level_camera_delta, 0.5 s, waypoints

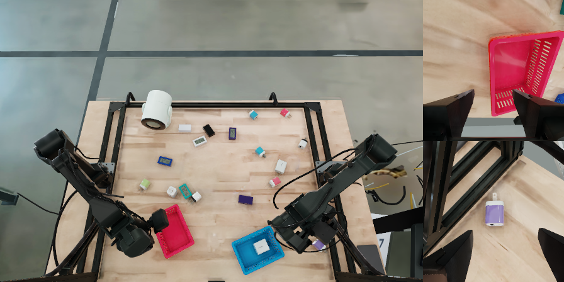R 358 916 72, 47 80 -38, -73 10 -68, 54. L -202 943 82, 36 93 -10, 86 -29 42, 53. Camera 1027, 0 91 43, 100 0 0

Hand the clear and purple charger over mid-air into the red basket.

R513497503487487503501 L500500500500500500501
